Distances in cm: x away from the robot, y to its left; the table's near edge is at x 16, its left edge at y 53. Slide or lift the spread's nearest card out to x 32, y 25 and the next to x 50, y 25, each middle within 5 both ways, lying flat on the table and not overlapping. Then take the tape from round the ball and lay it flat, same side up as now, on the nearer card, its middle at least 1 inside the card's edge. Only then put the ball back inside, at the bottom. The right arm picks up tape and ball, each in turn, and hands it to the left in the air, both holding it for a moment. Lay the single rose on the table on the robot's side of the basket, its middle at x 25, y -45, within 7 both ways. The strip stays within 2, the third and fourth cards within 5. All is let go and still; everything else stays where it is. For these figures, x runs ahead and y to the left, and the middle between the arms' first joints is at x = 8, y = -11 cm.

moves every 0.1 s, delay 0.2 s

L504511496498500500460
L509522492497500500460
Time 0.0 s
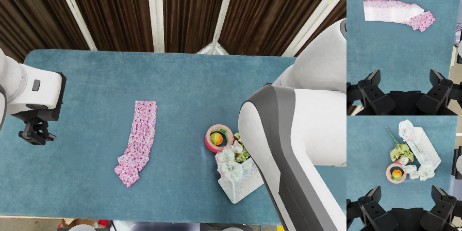C569 R553634294498600500496500400085e550551175 L427634297499600502498502400085e424551176

L514535487495500500460
L518546484493500500460
L521552483493499499460
L518541488494498499460
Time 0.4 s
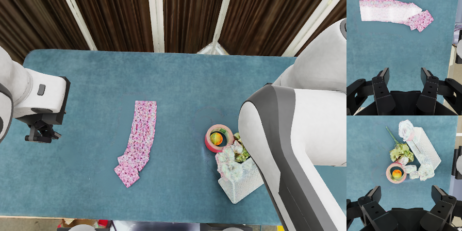C569 R553634294498600500496500400085e550551175 L428638295498600500497500400050e424551177

L518541489494498499464
L519541488494498499479
L521546486493498498494
L517538488494499499500
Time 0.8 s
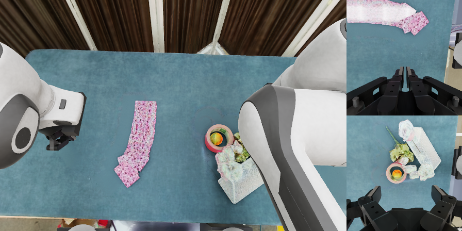C569 R553634294498600500496500400085e550551175 L432649291498600494497494400004e424550180

L518540487494499499500
L519542487494498499500
L521547485493498499499
L517539487494498499499
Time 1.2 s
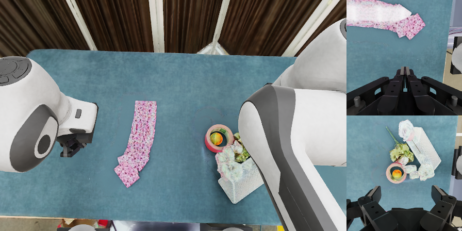C569 R553634294498600500496500400085e550551175 L436659287498599489496489401001e425548185

L517541486494498499499
L518542486493498499499
L520547484493498499499
L517538486494498500499
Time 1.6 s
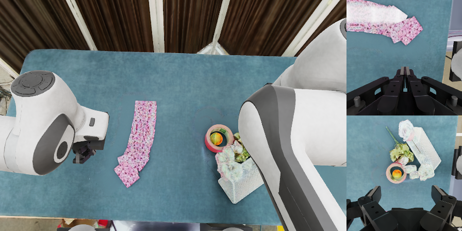C569 R553634294498600500496500400085e550551175 L439669284499599485497485401001e425546192

L517540485493498500499
L517538486493498500499
L517538486494498499499
L516536486494498499499
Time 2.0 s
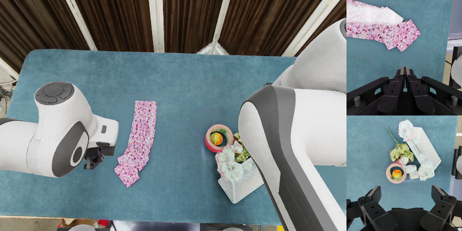C569 R553634294498600500496500400085e550551175 L443679280499598480497479402001e426544201

L513530488495498500499
L511526489496498500499
L510521491497498500499
L509518492497498500499
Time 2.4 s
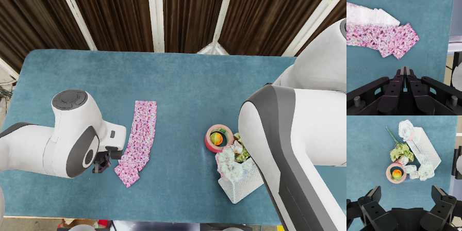C569 R553634294498600500496500400085e550551175 L446687277499597475497475403001e428543210

L509517492497498500499
L509516492497498500499
L509516493497498500499
L509516493498498500499
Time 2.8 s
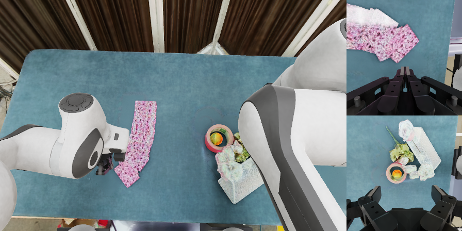C569 R553634294498600500496500400085e550551175 L448691276499596473497473404001e429543215

L508514494
L507511495
L506509495
L505507496
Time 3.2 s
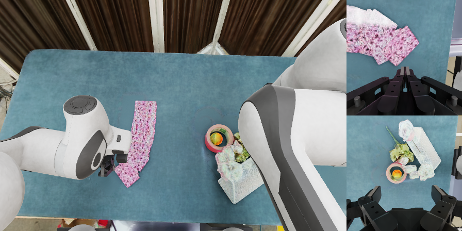C569 R553634294498600500496500400085e550551175 L449693275499596472497472404001e429543218

L505507496
L505506496
L504506496
L503505497
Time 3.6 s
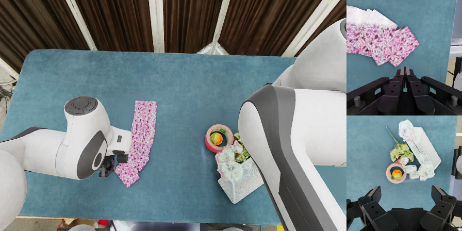C569 R553634294498600500496500400085e550551175 L449694275499596472498472404001e430543219

L501503498
hold
hold
hold
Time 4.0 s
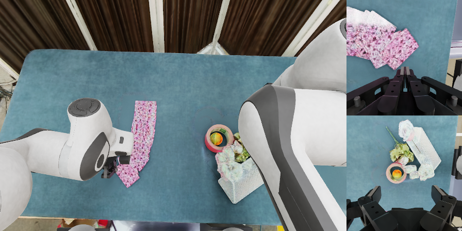C569 R553634294498600500496500400085e550551175 L450695274499596471499471404001e430543221

hold
hold
hold
hold
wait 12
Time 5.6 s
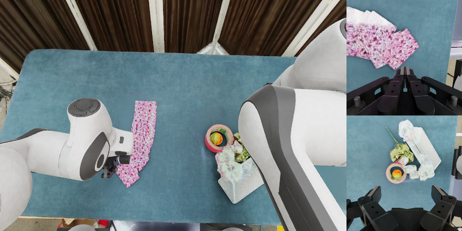C569 R553634294498600500496500400085e550551175 L450695274499596472499472404001e430543221

hold
L510505495
L521509492
L530515489
L534520487
L531522488
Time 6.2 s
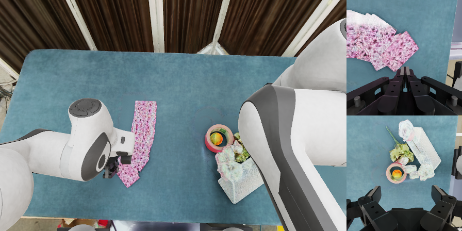C569 R553634294498600500496500400085e550551175 L452695274500596472499472404001e431543221

L524526490
L517527493
L513526496
L510521497
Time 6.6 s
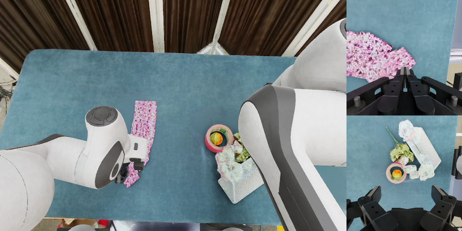C569 R553634294498600500496500400085e550551175 L460699271500596473498473404001e433544224

L509519499
L508517500
L509515501
L509516501
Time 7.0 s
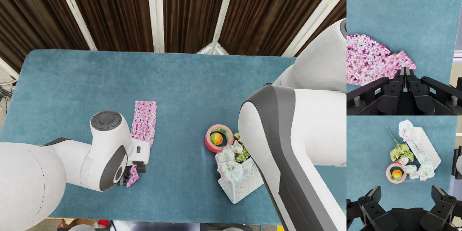C569 R553634294498600500496500400085e550551175 L461703269499596472498472404001e435545229

L509516501
L509517501
L509517501
L509515501
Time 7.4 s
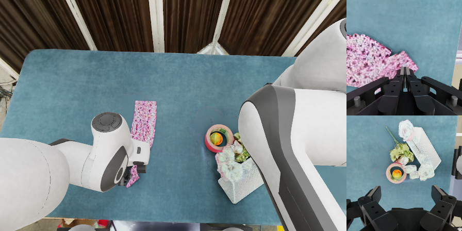C569 R553634294498600500496500400085e550551175 L461705269499596473499473404001e436546231

L509512501
L508510501
L508509502
L507508501
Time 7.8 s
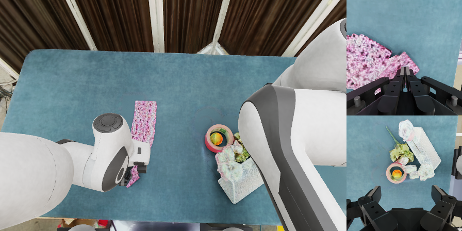C569 R553634294498600500496500400085e550551175 L461706269499596472499472404001e437546234

L505507500
L503505500
L502505499
L501505498
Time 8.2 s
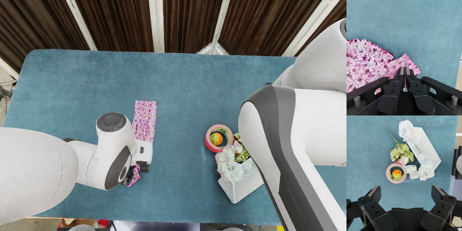C569 R553634294498600500496500400085e550551175 L463707270499596472498472404001e437547236

L501505498
L495505497
L489506496
L480506495
L472506494
L464505493
L457504491
L451504489
L445504487e485497494
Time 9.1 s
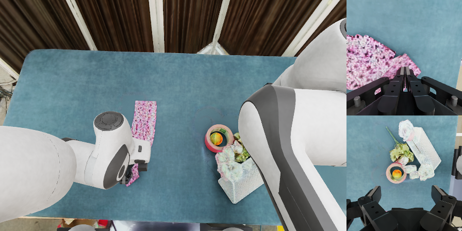C569 R553634294498600500496500400085e550551175 L461707271500596472500472404001e437547236

L437502486
L440500486e482495488
L438499484499504501499
L444497484499503500499
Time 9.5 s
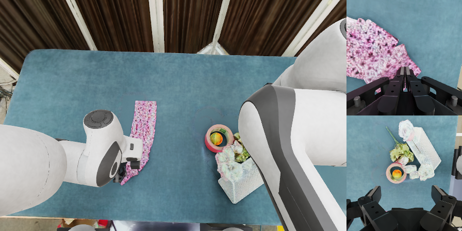C569 R553634294498600500496500400085e550551175 L454707272501596472501472404001e435547236

L453496488500503500499
L459496492501504500499
L461496494501504500499
L461498494501504500499
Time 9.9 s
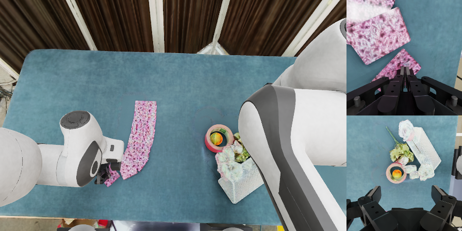C569 R553634294498600500496500400085e550551175 L440708270500595470501470405001e431546236

L461498493501503500499
L461499492501503500499
L461501492501503500499
L461501491501503499499
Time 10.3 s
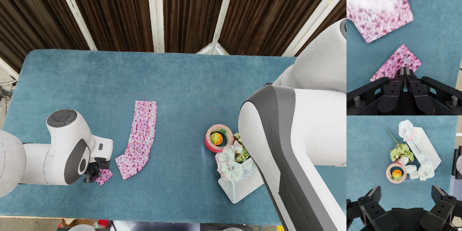C569 R553634294498600500496500400085e550551175 L432708272500596470501470404001e428546236

L462501491500503499499
L462502491500503499499
L462503491500503500499
L463505492500503500499
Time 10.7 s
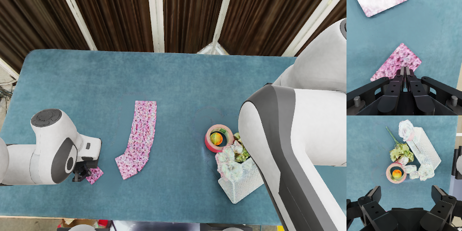C569 R553634294498600500496500400085e550551175 L423708272500596471501471404001e425546236

L463507493499503500499
L463508493499503500499
L462509494499503500499
L463509495498503499499
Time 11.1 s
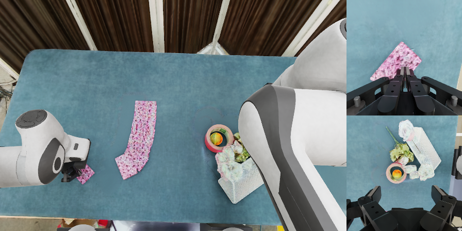C569 R553634294498600500496500400085e550551175 L414708272500596472501472404001e422546236

L469507494498503499499
L471508494498504500499
L473507493498504500499
L475507492497503500499
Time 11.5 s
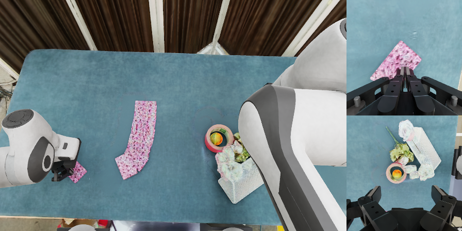C569 R553634294498600500496500400085e550551175 L407708273500596473501473404001e420547236

L476507492497503500499
L477507492497503500499
L478507491497503500499
L478507491497503500499
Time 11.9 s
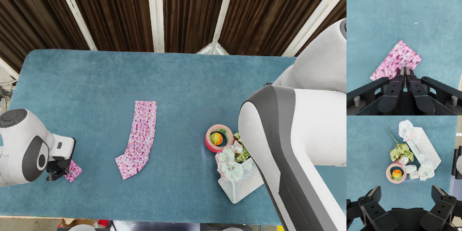C569 R553634294498600500496500400085e550551175 L403708274500596473501473404001e418547237

L478506491497504500499
L481505491497504500499
L484505490497503499499
L487505490497503499499
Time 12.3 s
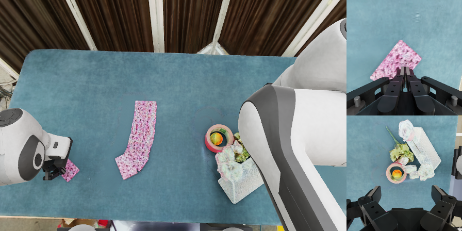C569 R553634294498600500496500400085e550551175 L400708274500596474501474404001e418547237

L488506490497503499499
L489506490497503500499
L500500500500500500499
hold
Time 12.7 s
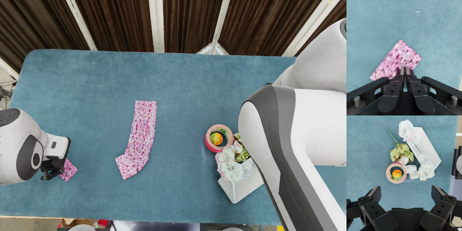C569 R553634294498600500496500400085e550551175 L399708274500596474501474404001e417547237

L500499500
L500498499
L500497499
L500496499
L500495499
L500494498
L500493498
L500493498
L500493498
L500493498
L500493498
L501494498
L501494497
L500495497
L500497497
L500499497
L500501496
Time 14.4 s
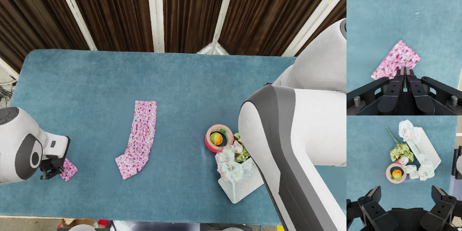C569 R553634294498600500496500400085e550551175 L399706275500596474501474404001e418546236

L500502496
L500502496
L500501498
hold
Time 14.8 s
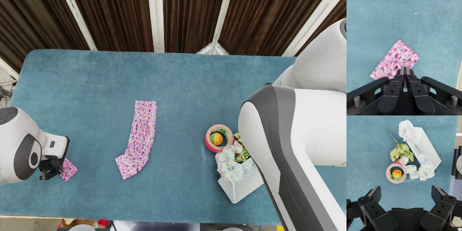C569 R553634294498600500496500400085e550551175 L399706274500596473501473404001e418546235

hold
hold
hold
hold
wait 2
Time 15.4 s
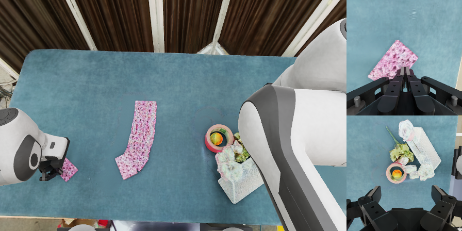C569 R553634294498600500496500400085e550551175 L399706273500596473501473404001e417546235

hold
hold
hold
R497512507500499502460 L502487500
R495524513500498505460 L503474500
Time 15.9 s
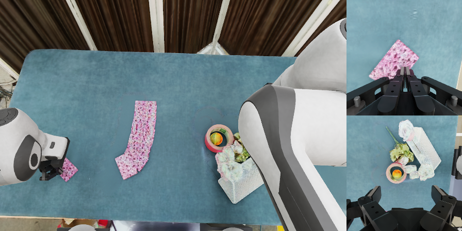C569 R553634294498600500496500400085e550551175 L399706274500596474501474404001e418546234

R492537520499497507460 L516469500
R489548523498496509467 L528468500
R488553526497496510481 L539471500499501500499
R490544522497497509494 L537479499
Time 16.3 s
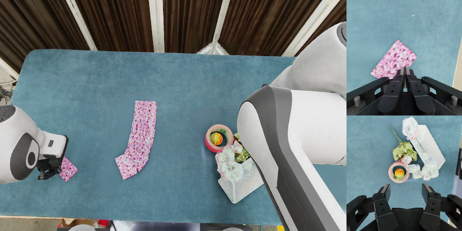C569 R553638297496600502498502400048e550550178 L400702274500596474501474404001e419545229

R490543522497497509500 L542487499
R489543523498497509500 L547494499498500497499
R488545525498496510500 L552498499498500497499
R491538521498497508500 L545500499497500498499
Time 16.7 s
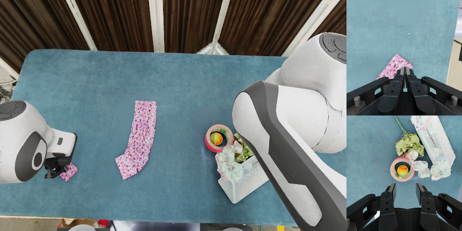C569 R550651302488599500500500400035e552546190 L409696275497597475500475403001e422543218

R492541520498497508500 L546500499497500498499
R492543521498497509500 L547499500497499498499
R491547523499496509500 L551499500497499498499
R493540520499497507500 L544499500497499498499
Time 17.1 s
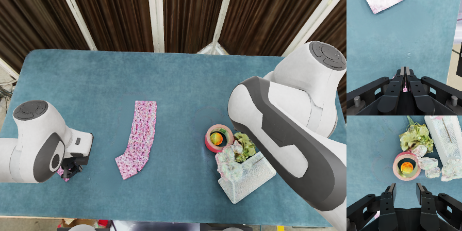C569 R548661307481598499503500400035e554543203 L421696275498597474499474403001e424543218

R494544519498497507500 L546499500497500498499
R494546518498497508500 L548499501497500498499
R494550518499496508500 L553499502497500498499
R497543516499497506500 L546499503497500498499
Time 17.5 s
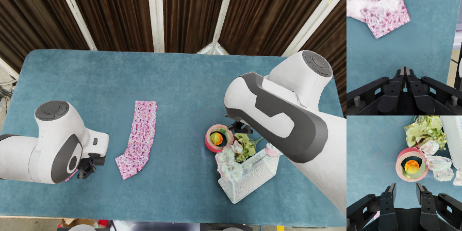C569 R545674311471596498506500400035e553543217 L434696274498597474499474403001e426543218

R498540514499498505500 L548501504497500498499
R497536513499498504500 L550502505496499497499
R497533512500498504500 L553504505495499497499
R498527511500498503500 L548505504495499498499
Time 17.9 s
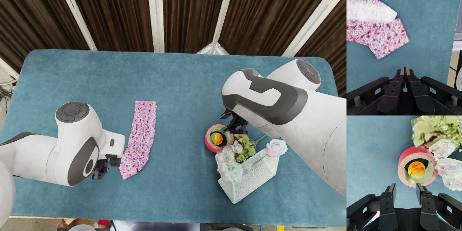C569 R544684313466594497509500400035e552545229 L444695274497597476498476403001e428543217

R499520509 L541514503494500498499
R499513508 L534520502494500498499
R499508508 L528525502494499498499
R499506507 L525526503495499498499
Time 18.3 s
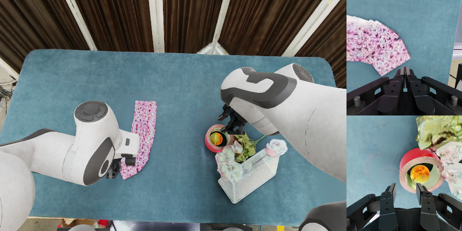C569 R544690314464593495510499401035e551547236 L455695275498597476498476403001e430543220

R499506506 L523524503496499498499
R499506505 L522520503496499498499
R499507505 L519517503496499498499
R500506504 L517516503497499498499
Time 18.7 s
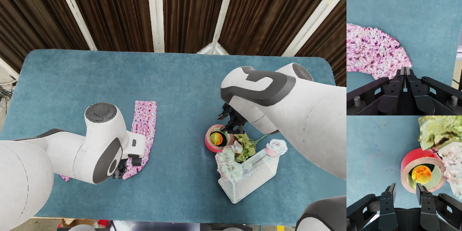C569 R543690315463593496510500401035e551547237 L458700275498597474498474403001e433544227

R500505502 L516516503497499498499
R501502501 L515517502497499499499
L515517502497499499499
R501498500 L514515502497499499499
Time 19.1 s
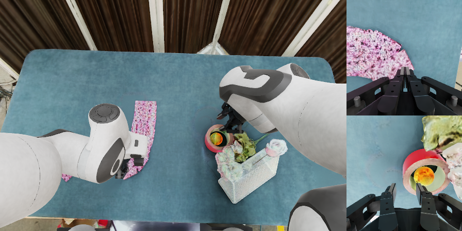C569 R543692316463593496511499401035e551548239 L459702275498596474497474404001e434545231

R500497500 L514512502497499498499
R500498499 L514510502497499498499
R500498499 L514509503497499498499
R500498498 L513508503497499498499
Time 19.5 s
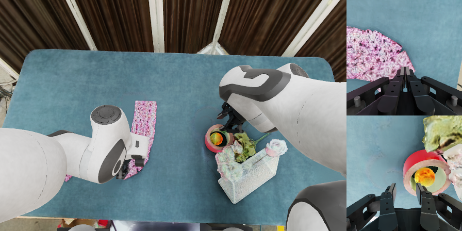C569 R543692316463593496511500401035e550548240 L459704275498596474498473404001e435546233

R499498498 L513508503497499498499
R499498498 L511508502
R499498498 L508507500
R499498498 L503505499
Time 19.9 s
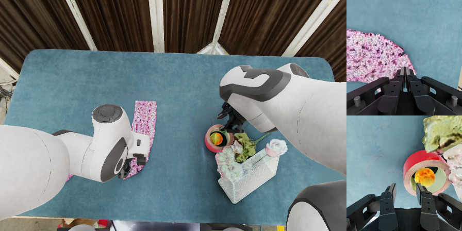C569 R544692316463593496511500401035e550548240 L461704275499596473499473404001e436547235

R499498498 L500502499
R499498498 L498499500
R499498498 L497497500
R499498498 L497496500
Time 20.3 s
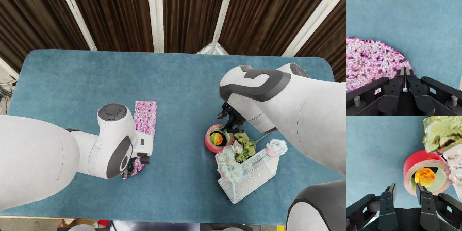C569 R544692316463593496511500401035e550548240 L463707275500596470498470404001e438548238

R500498498 L497496500
R500498498 L498496500
R500498498 L498496500
R500498498 L499496500
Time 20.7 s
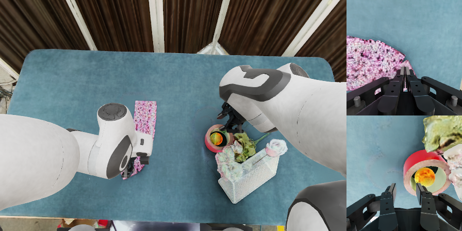C569 R543692316463593496511500401035e550548240 L463707275500596470498470405001e438548239

R500499498 L499497499
L499497499
L498498498
L498499497
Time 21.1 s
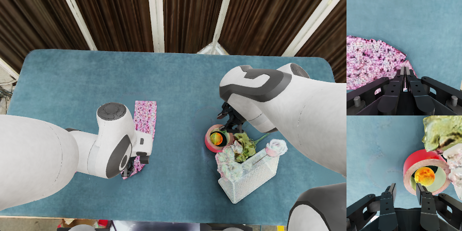C569 R543691316463593496511500401035e551548239 L463706276500596471498471404001e437548238

L498500496
L498500497
L498500497
hold
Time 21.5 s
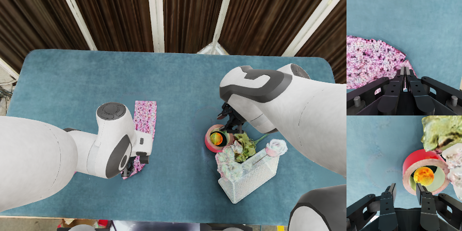C569 R543691315463593496511500401035e551548239 L463706276500596471498471404001e437548238

hold
hold
L500502501
L500505501
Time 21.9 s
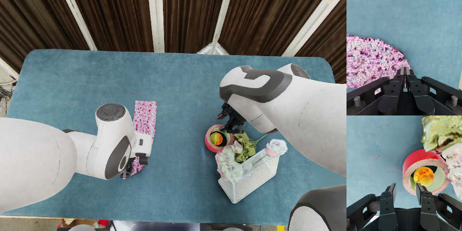C569 R543691315463593496511500401035e551548239 L462706275500596471498471404001e437547237

L500508501
L500511501
L501513501
L501514502
L501515503
L502516503
L496517504
L490518506
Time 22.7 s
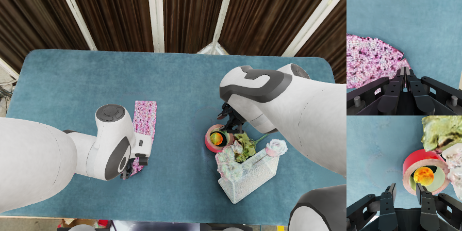C569 R543691315463593496511500401035e551548239 L462707274500596471498471404001e437548238

L482518508
L474518509
L468516510
L464514510
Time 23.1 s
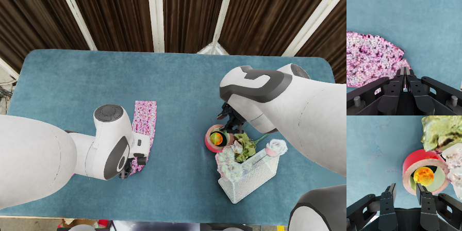C569 R543691315463593496511500401035e551548239 L460707275500596471498471404001e437548239

L458517512e493507522
L452519514
L457518514
L461515513e493508523
